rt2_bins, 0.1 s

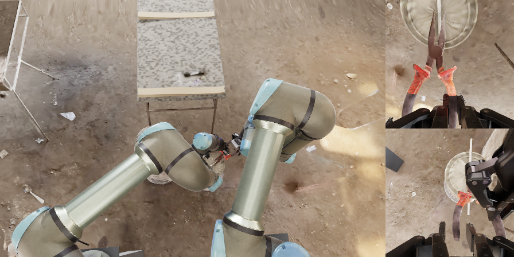R 497 -326 515, -13 11 -99, 85 52 -6, 33. L 540 -267 490, 21 -49 -85, 87 48 -7, 14. Camera 83 -8 1866, 38 -6 -92, -7 -100 4

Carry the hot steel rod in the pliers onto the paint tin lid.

0 128 128 133 128 128 128 154 128 128 133 128 128 128 255
